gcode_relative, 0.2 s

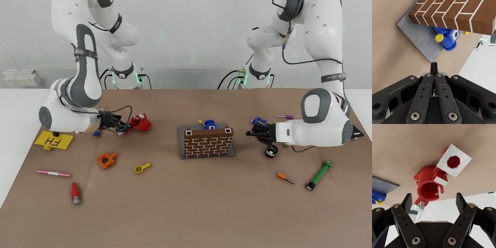R 465 -299 105, -50 48 -72, -65 -76 -6, 78. L 541 226 130, -45 -58 -67, -36 -57 74, 0. Camera 1058 -40 876, -60 1 -80, 0 100 1

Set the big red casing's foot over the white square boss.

T1 G91 G1 X-3.8 Y4.2 Z-5.6 A0.0 B0.2 C-0.2 S77.6
T2 G91 G1 X0.5 Y-11.5 Z-15.2 A-0.3 B0.1 C-0.1 S0.0
